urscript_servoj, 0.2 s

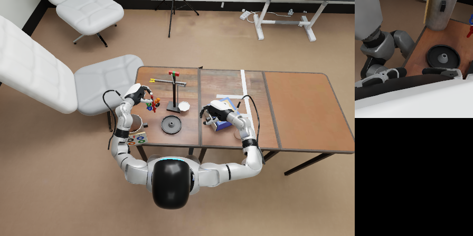R joints -22 -79 35 9 28 -21 36, 318 -140 177, -30 72 -62, 92 40 2, 25, tips -19 116 169, -21 153 173, -20 111 95, -39 113 88, -57 125 83. L joints -28 40 -8 -1 17 37 -45, 431 134 197, 11 -76 -64, 99 12 3, 11, tips 5 123 166, 5 146 168, 13 112 98, 34 115 95, 53 125 92. Camera -173 -20 1067, 49 1 -87, 4 -100 0
servoj([-0.3863, -1.3766, 0.6194, 0.1594, 0.4811, -0.3696, 0.6295]) # right
rq_move(194) # right
set_thumb([-0.019, 0.116, 0.169]) # right
set_index([-0.021, 0.153, 0.173]) # right
set_middle([-0.020, 0.111, 0.095]) # right
set_ring([-0.039, 0.113, 0.088]) # right
set_little([-0.057, 0.125, 0.083]) # right
servoj([-0.4856, 0.6933, -0.1355, -0.0177, 0.3035, 0.6505, -0.7866]) # left
rq_move(228) # left
set_thumb([0.005, 0.123, 0.166]) # left
set_index([0.005, 0.146, 0.168]) # left
set_middle([0.013, 0.112, 0.098]) # left
set_ring([0.034, 0.115, 0.095]) # left
set_little([0.053, 0.125, 0.092]) # left

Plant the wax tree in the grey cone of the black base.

rq_move(177) # right
set_thumb([-0.019, 0.117, 0.168]) # right
set_index([-0.021, 0.152, 0.173]) # right
servoj([-0.4881, 0.6887, -0.1365, -0.0345, 0.2439, 0.5514, -0.8468]) # left
rq_move(252) # left
